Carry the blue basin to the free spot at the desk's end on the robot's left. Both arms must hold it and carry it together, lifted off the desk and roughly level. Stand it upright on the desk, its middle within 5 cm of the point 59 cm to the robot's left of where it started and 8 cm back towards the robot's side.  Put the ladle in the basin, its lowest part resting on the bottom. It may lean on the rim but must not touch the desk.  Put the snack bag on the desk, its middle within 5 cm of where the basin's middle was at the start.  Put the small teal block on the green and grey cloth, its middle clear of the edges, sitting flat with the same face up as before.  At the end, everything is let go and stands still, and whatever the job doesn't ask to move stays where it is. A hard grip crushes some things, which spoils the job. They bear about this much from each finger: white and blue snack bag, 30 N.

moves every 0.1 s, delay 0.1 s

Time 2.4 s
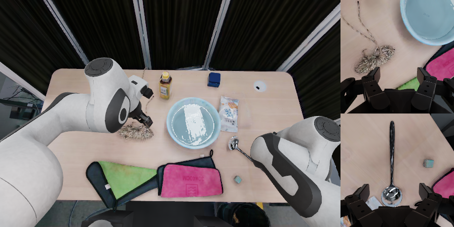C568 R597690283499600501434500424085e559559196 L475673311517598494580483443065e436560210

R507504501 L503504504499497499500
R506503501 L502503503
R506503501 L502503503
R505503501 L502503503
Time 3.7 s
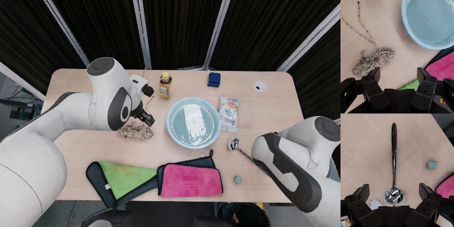C568 R599692284500600501433500425083e560559199 L476675312518598494582481446065e437560213

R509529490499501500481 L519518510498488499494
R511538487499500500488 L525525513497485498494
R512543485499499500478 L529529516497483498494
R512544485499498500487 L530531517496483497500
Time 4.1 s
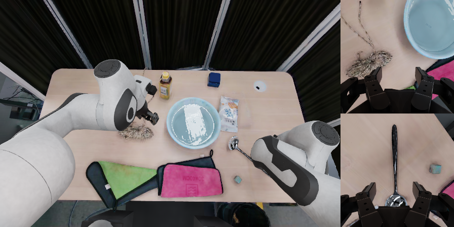C568 R601699282500600500432500427063e562560204 L481679315520598496588480457059e438561217

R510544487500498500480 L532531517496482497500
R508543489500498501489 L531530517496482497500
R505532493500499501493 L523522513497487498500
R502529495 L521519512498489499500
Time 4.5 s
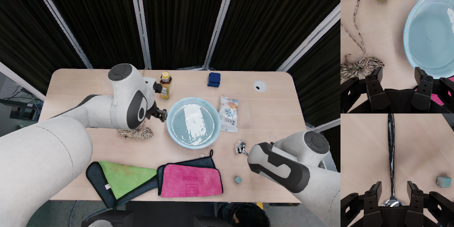C568 R605711279501600500432500426044e567562214 L489687319523597496594476474057e439564227

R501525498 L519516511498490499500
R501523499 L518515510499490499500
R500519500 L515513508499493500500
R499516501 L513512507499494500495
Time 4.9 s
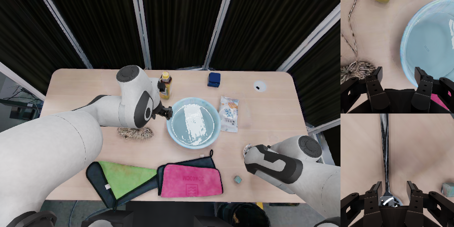C568 R606718277501600499432500427043e569565221 L494692322525597497596475485057e440566233

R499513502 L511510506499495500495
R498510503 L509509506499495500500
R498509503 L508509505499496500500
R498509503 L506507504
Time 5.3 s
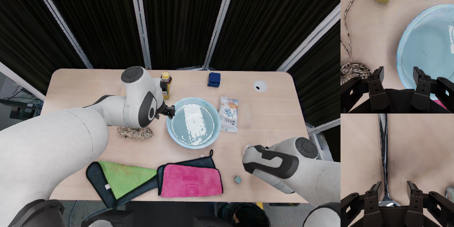C568 R606722277501600499432500427043e571567225 L497695324526596497596474491052e441568237

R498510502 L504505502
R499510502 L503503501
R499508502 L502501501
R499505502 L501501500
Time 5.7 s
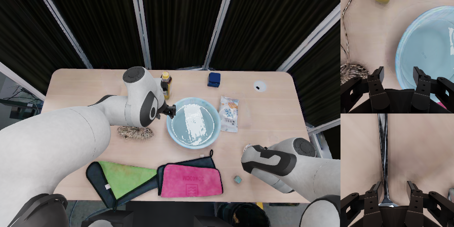C568 R606724277501600499432500427043e572568227 L498696324527596497596473493052e441569238

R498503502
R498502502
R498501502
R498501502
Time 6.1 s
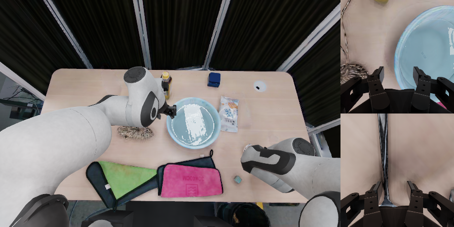C568 R606725278501600499432500427043e572568228 L499696324526596497596473493052e442569238

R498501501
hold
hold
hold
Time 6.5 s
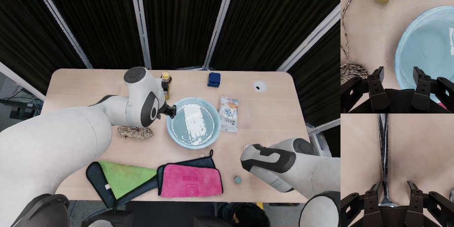C568 R605725278500600500433500426043e572568228 L498696324526596497596474493052e442569238

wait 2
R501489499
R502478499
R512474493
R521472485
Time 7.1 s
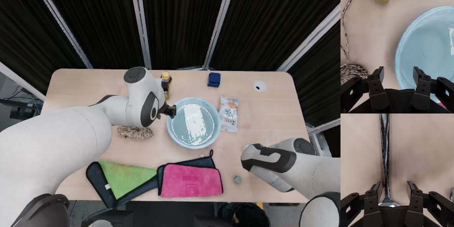C568 R606724279500600501433501426043e572568227 L498696324526596497596474493052e442569238

R530477477
R533484472
R525489475
R519496478
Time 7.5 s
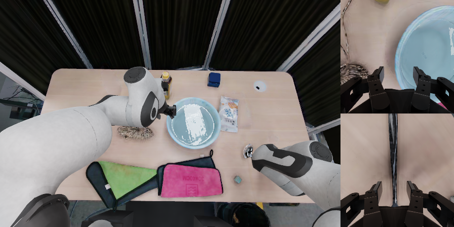C568 R615720275501600502432502427043e573566222 L498696324526596497596474493052e442569238

R514500483498498501500
R512503485498498501500
R510504487
R507507490
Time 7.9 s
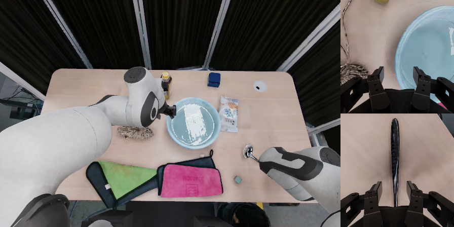C568 R620720270501600501433502426043e575566221 L498696324526597497596474493052e442569238

R504509494
R502510497
R502509499
R501510500
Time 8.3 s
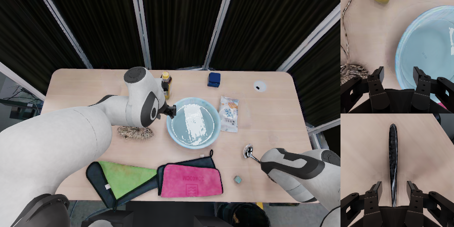C568 R621722268500600500433500426043e576567223 L498696324526597497596474493052e442569238

R501510501
R500509501
R501507501
R501504501
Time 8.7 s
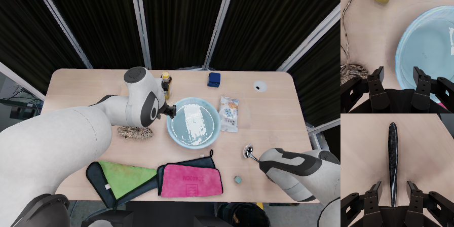C568 R621725268500600500433500426043e578568225 L498696324526597497596474493052e442569238

R501502501
hold
hold
hold
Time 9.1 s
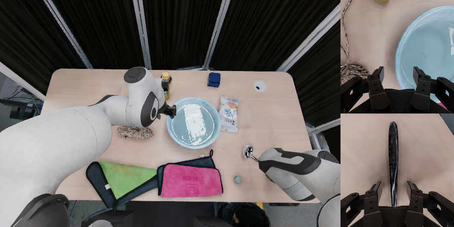C568 R621726268500600500433500426043e578569226 L498696324526597497596474493052e442569238

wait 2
R500500500500500500460
R500500500500500500460
R500500500500500500460
R500500500500500500469
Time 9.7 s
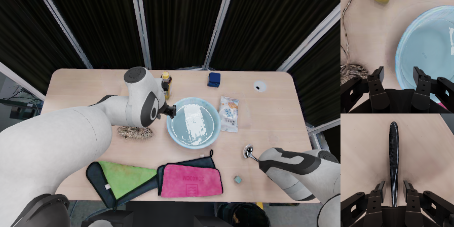C568 R621725268500600500433500426026e578569226 L498696324526597497596474493052e442569238

R500500500500500500478
R500500500500500500487
R500500500500500500487
R500500500500500500487
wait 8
R498488501500498500490
R497477502500496499490
R496463503500494498490
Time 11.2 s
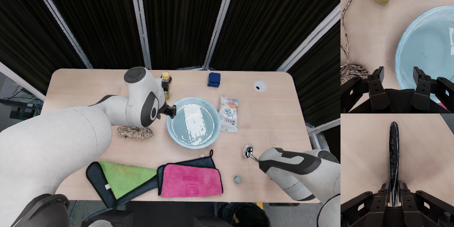C568 R622725269500600500434500425013e578568225 L498696324526597497596474493052e442569238

R493451503500493498490
R490443501500494498490
R487440499500494498490
R484441498500494498490
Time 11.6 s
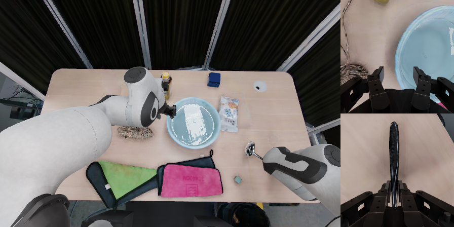C568 R623715272503600501440503420013e573565218 L498696324526597497596474493052e442569238

R481444498500494498490
R477448501500494497490
R473451504499493497490
R470458508499490495490
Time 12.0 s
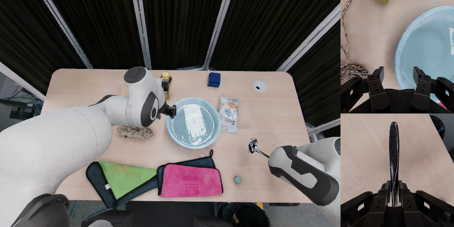C568 R620700275505600502446505416013e566560205 L498696324526597497596474493052e442569238

R467463511500486494490
R464470514500483493490
R462476515499481492490
R461482517499480491490
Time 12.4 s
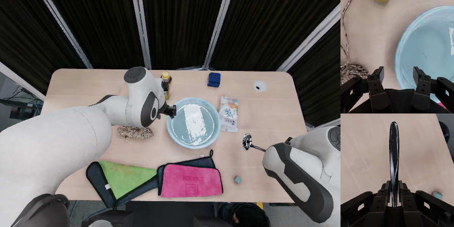C568 R612690281511599505461509408013e561559197 L498696324526597497596474493052e442569238

R461486519499480491490
R461489520500481491490
R462491522500482491490
R464492524501482491490
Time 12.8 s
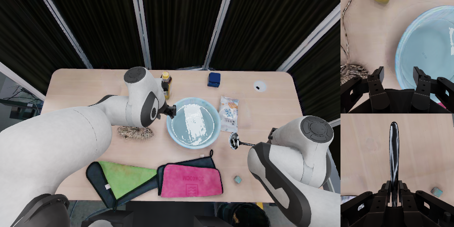C568 R603687288516598507480510403013e558559195 L498696324526597497596474493052e442569238

R465492526502482491490
R466492528502482491490
R467492529502482492490
R467493531501482492490
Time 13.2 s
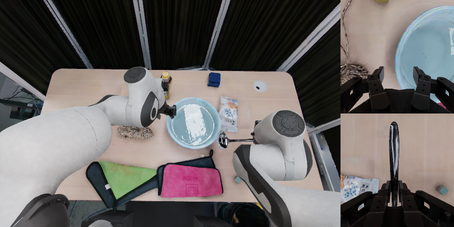C568 R590685297522597513504512401013e556559196 L498696324526597497596474493052e442569238

R467495532501482492490
R467495533501482491490
R467496534502482491490
R467496534502482491490
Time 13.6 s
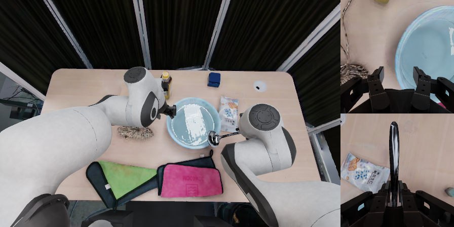C568 R579684306526595519525512404013e555559200 L498696324526597497596474493052e442569238

R467496534502483492490
R468496534502483492490
R468495534502483492490
R468495535502482491490
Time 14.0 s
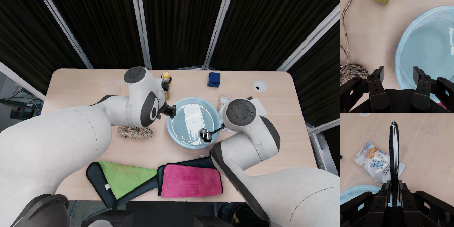C568 R569683315529592526545511411013e554560205 L498696324526597497596474493052e442569238

R467495535502482491490
R467495535502482491490
R467495535502482492490
R469498536502481491490
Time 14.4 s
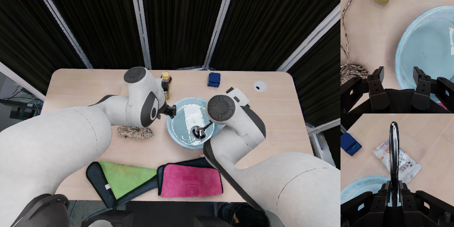C568 R558682325530590533563508422013e554561211 L498696324526597497596474493052e442569238

R470501536502479490490
R473508533502480490490
R476514530501481491490
R481524525501487494490
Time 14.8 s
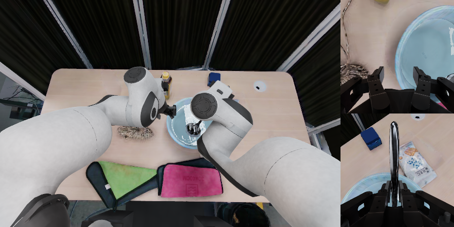C568 R548682333529587540578503437013e554563218 L498696324526597497596474493052e442569238

R485532522501493496490
R491539517502498498490
R495539513
R499531511
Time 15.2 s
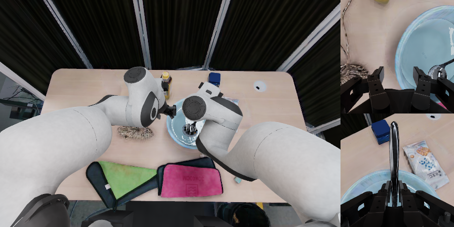C568 R543692337528586542583500445013e555567228 L498696324526597497596474493052e442569238

R502525509
R504519509503501499490
R504515508503501498490
R504512507503501498490
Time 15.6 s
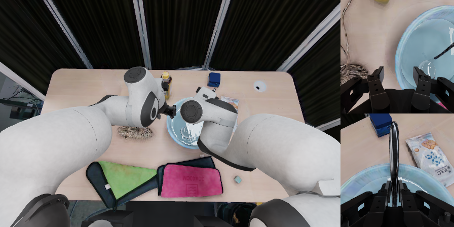C568 R542701338528587541583500445013e556571236 L498696324526597497596474493052e442569238

R504509507503501498490
R504507506503501498490
R504506506504501498490
R505506506504501498490
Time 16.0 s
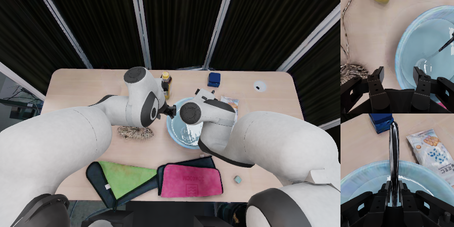C568 R542706338528587541583499445013e556573239 L498696324526597497596474493052e442569238

R505506506503501498490
R505504506503500499490
R504501506503500499490
R505500506503500499490
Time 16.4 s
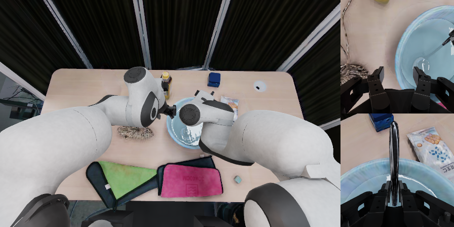C568 R542708338528587541583500445013e556574240 L498696324526597497596474493052e442569238

R505500506503501498490
R505500506503501498490
R505500505503501498490
R505500505
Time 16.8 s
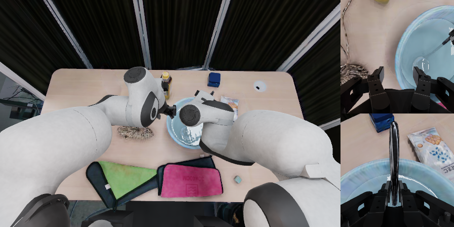C568 R542708339528586542583500445013e556574240 L498696324526597497596474493052e442569238

R505499504
R504500503
R504500501
R503501500
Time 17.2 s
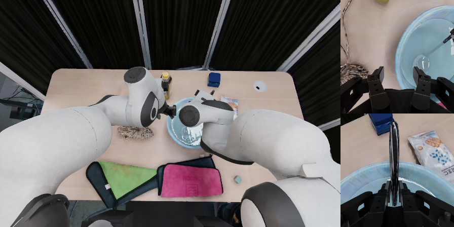C568 R542708340529585544583500444013e555574241 L498696324526597497596474493052e442569238

R503501500
R503501500
R503501500
R502501500
R502501500
R502501500
R502501500
R502501500
R502501500
R502501500500500500522
R502501500500500500522
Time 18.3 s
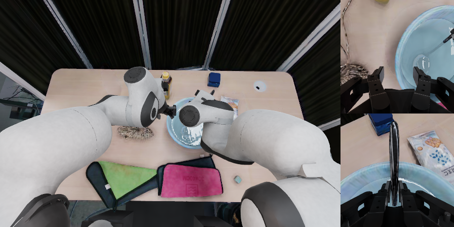C568 R542707340529585544583500444013e555574241 L498696324526597497596474493052e442569238

R502501500500500500522
R498499499500500500513
R494496499
R493495499
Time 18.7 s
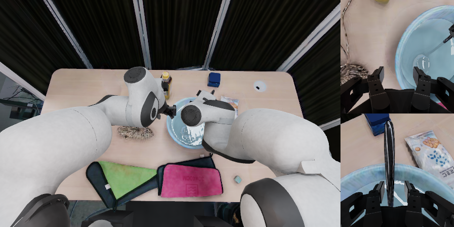C568 R545709340530585543583499444035e555575242 L498696324526597497596474493052e442569238

R493495498
R495495498
R497496498
R500496498
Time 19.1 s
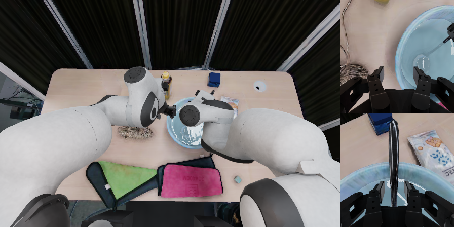C568 R543709340529585544583500444035e555575242 L498696324526597497596474493052e442569238

R502497497
R502498497
R499490491
R495481486
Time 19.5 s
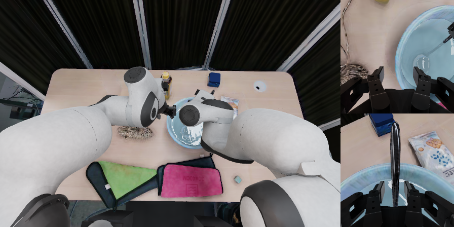C568 R542708341529585544583501445035e555574241 L498696324526597497596474493052e442569238

R496473480498500500500
R499467476498499501500
R507472476494493504500
R513479476490488507500
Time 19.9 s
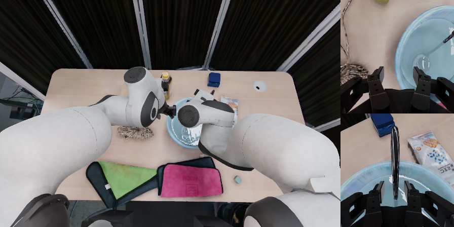C568 R540701337528585544583501444035e555570235 L498696324526597497596474493052e442569238

R521488478487484511500
R523494481488483512500
R520497486491486510500
R517498487492486509506
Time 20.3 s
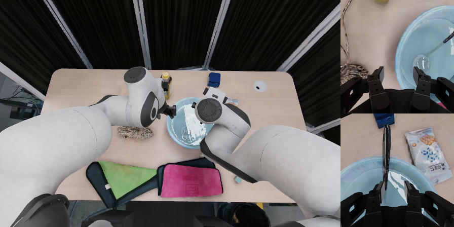C568 R546697332515592536589503454035e558566228 L498696324526597497596474493052e442569238

R511498490494488507506
R512497490494487508505
R511497493496489507500
R517497490494486509500
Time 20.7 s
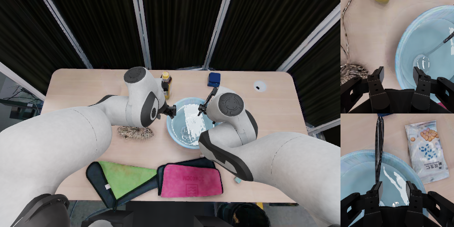C568 R550697328504596528593507464041e560565225 L498696324526597497596474493052e442569238

R522497488491484511500
R526497485488481513505
R529495486488480514505
R525496491489480514505
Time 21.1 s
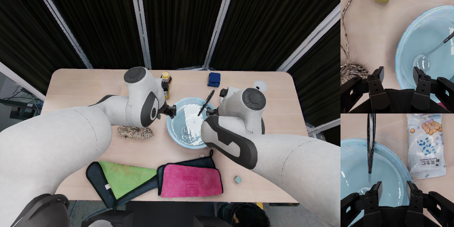C568 R554697324493598520596512473043e563564223 L498696324526597497596474493052e442569238

R519498495489480514500
R509510500493485512500 L503510501
R501519505496490510500 L506519501
R496523507499494508500 L507522501
